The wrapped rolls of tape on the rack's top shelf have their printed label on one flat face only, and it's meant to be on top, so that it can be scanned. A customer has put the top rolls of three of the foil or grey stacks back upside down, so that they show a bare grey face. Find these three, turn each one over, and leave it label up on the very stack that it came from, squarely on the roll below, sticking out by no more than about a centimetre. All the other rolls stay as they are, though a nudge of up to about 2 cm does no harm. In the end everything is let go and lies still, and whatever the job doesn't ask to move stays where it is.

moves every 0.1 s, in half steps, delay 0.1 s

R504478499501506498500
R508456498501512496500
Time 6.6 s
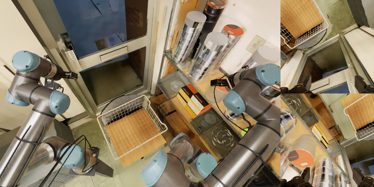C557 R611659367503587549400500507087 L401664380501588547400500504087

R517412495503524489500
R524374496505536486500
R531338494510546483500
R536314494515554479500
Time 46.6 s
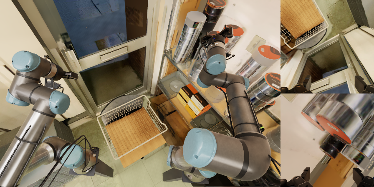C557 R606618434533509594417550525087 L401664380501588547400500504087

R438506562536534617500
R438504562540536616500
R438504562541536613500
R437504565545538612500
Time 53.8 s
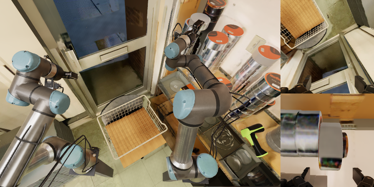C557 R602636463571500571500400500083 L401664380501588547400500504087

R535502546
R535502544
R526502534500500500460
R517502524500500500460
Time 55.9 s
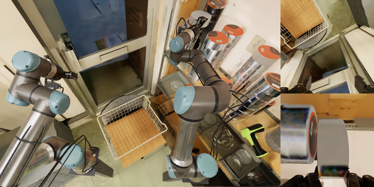C557 R608632471570501571498400503049 L401664380501588547400500504087

R481406514437486430490
R473396522422484411490
R466390528414482397490
R456398537406480383490
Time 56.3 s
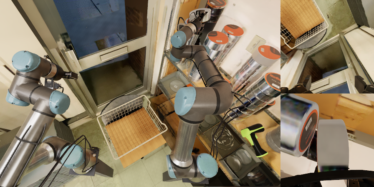C557 R605623473567501574471408527049 L401664380501588547400500504087

R448406543401478374490
R435430549398478362490
R424454554396476354490
R418474556398476347490
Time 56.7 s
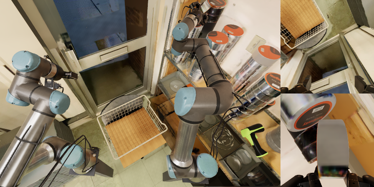C557 R600612478560500580430451552049 L401664380501588547400500504087

R412484557399476341490
R411504555400482339490
R409520556399486337490
R414546550404492338490
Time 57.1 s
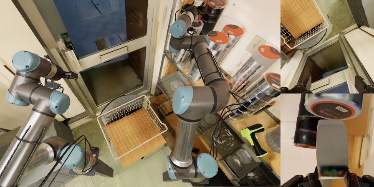C557 R591611485552500585417520551049 L401664380501588547400500504087

R419566547406494339490
R432578539412498346490
R441582535417498355490
R454574527427498371490
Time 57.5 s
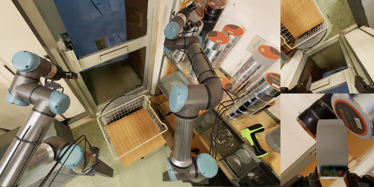C557 R582617491550500587447580530049 L401664380501588547400500504087

R464560520436500387490
R476538513458500420490
R485522506474500449490
R490508503486500473490
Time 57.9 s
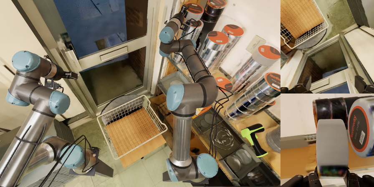C557 R578626494549501587492600504049 L401664380501588547400500504087

R494500500494500487490
R495496497
R497494497
R497494497
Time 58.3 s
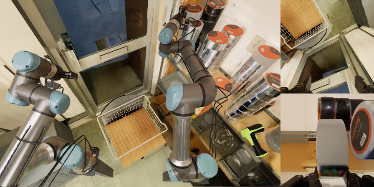C557 R577627494549500587500600500049 L401664380501588547400500504087

R499494498
R499496498
R499496498
hold
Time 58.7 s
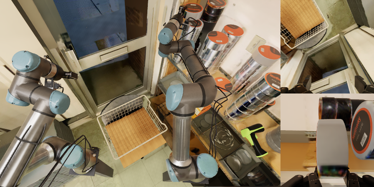C557 R576627494549500587501600500049 L401664380501588547400500504087

hold
R504512499
R508524498
R508538498
R510552497
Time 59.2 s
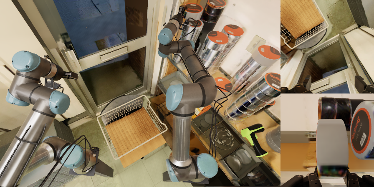C557 R576628494549500587500600500049 L401664380501588547400500504087

R508554498
R506556498
R504544501498500501519
R503534503498500501519
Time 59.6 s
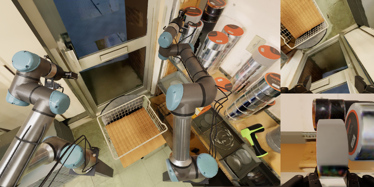C557 R577632493549499587500600501049 L401664380501588547400500504087

R503526503498500501519
R503518503498500501519
R503514503498500499518
R503512503
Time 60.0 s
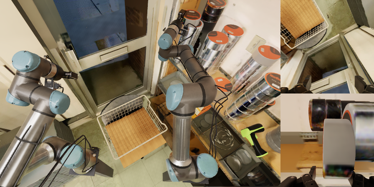C557 R577635493549499587500600501067 L401664380501588547400500504087

R503512503
R501510504
R501506502
hold
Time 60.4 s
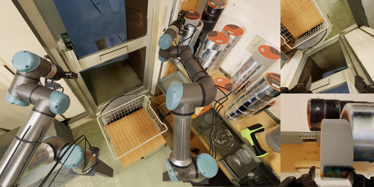C557 R578636493549500587500600500068 L401664380501588547400500504087

hold
hold
hold
R484498546502500501519
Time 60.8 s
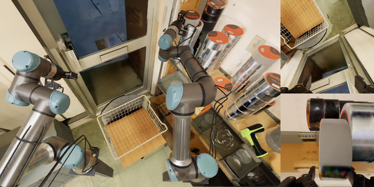C557 R578637493549500587501600499068 L401664380501588547400500504087

R467498592502500501519
R458480596502500501519
R450466584501500502519
R463448554500500500508
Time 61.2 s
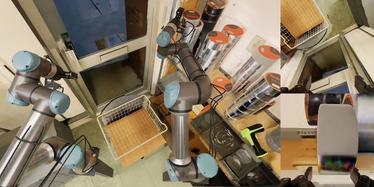C557 R575636501549500587500600500083 L401664380501588547400500504087

R474434528
R495442505
R514454492
R530468481
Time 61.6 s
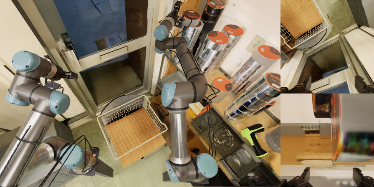C557 R572630506549500587500600499087 L401664380501588547400500504087

R543470474
R551474467
R553476467
R555478466
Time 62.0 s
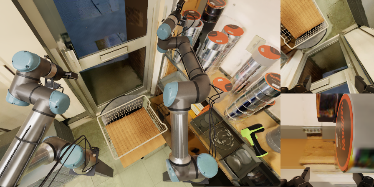C557 R576627504549500587500600499087 L401664380501588547400500504087

R553478467
R541482474
R528486480
R515488488
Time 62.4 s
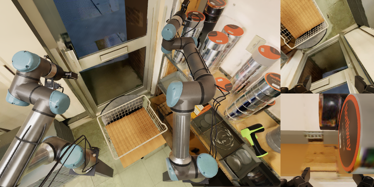C557 R582626501549500587500600499087 L401664380501588547400500504087

R508490492
R505492495
R503492495
R501492498
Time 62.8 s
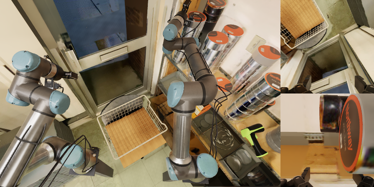C557 R583625500549500587500600499087 L401664380501588547400500504087

R501494498
hold
hold
hold
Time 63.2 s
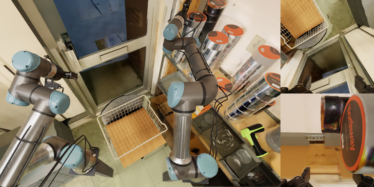C557 R584624499549500587500600500087 L401664380501588547400500504087

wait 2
R485486506
R470470512
R461438500
R451416488496500501500
R444402455484500509500
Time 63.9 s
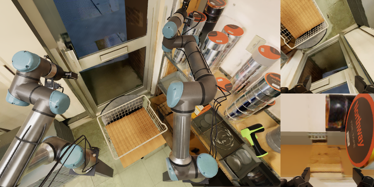C557 R581620500550500587500600500087 L401664380501588547400500504087

R436394424469500517500
R431398401459500524500
R430412387452500528500
R439432397455500527500
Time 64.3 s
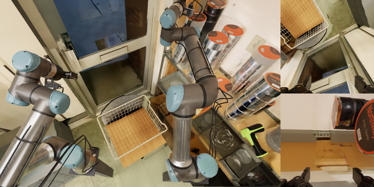C557 R573607491549515586493599487087 L401664380501588547400500504087

R449450410461500523500
R464468437471500516500
R476480459482500511500
R485490477489500507500
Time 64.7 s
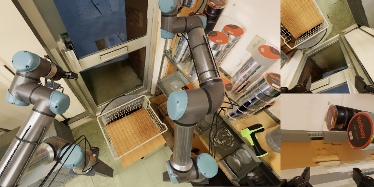C557 R568601482547531583485595473087 L401664380501588547400500504087

R492494488
R495498495
R497498497
hold
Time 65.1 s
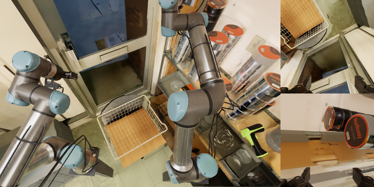C557 R567600480547534582483594470087 L401664380501588547400500504087

hold
hold
hold
hold
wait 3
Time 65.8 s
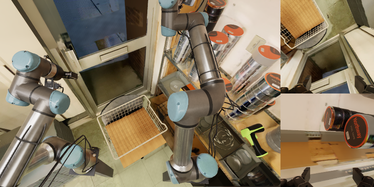C557 R567600480546535582483594470087 L401664380501588547400500504087

hold
hold
hold
hold
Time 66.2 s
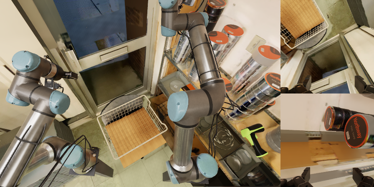C557 R567600480546535582483594470087 L401664380501588547400500504087

hold
hold
hold
hold
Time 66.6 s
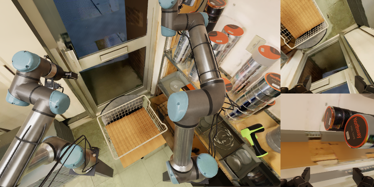C557 R567600480546535582483594470087 L401664380501588547400500504087

done
